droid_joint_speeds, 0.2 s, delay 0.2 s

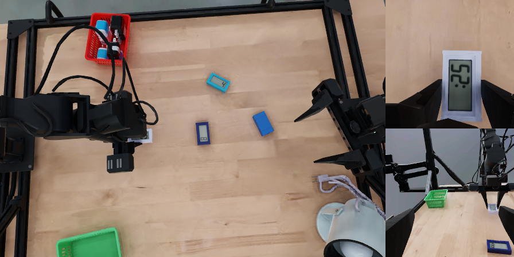R joints 16 1 2 1 -1 3, -59 -226 220, -25 97 2, 96 26 -8, 80. L joints 2 88 44 -20 1 2, 7 131 48, -1 -42 -91, -100 0 1, 34. Camera -129 1 722, 21 -2 -98, -8 -100 0

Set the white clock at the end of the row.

[0.00, 0.00, 0.00, 0.00, 0.00, 0.00, 0.00, 0.01, 0.15, -0.13, 0.27, 0.01, -0.01, 1.00]
